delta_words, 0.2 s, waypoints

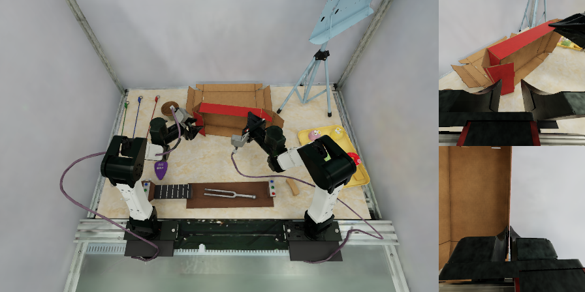R 91 789 596, -59 4 81, -1 -100 4, 3. L -130 834 592, 78 8 61, 62 1 -79, 45. Camera 960, -4 87 50, 100 4 0

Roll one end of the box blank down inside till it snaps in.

R down 6 tipaway 0 close 3 L left 6 down 12 away 3 tipnear 1 ccw 1 close 12
